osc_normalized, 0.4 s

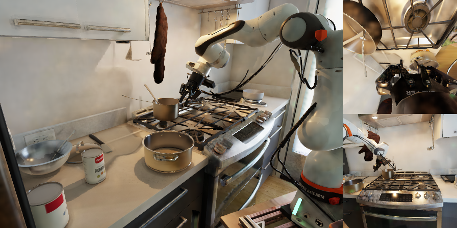R 569 274 199, -10 56 -82, -95 -31 -9, 43. Camera -367 687 481, 89 -33 -33, -34 -94 1

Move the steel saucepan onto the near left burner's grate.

[0.278, -0.053, 0.007, -0.056, 0.034, -0.063, 0.06]
